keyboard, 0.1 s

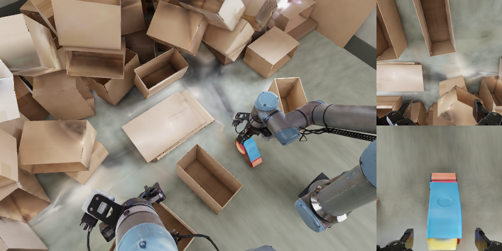R 283 1010 461, 1 100 -2, -85 0 -52, 87. L -140 600 106, -31 86 40, -80 0 -60, 88. Camera 1127, 0 89 46, 100 0 0

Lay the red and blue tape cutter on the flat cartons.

-
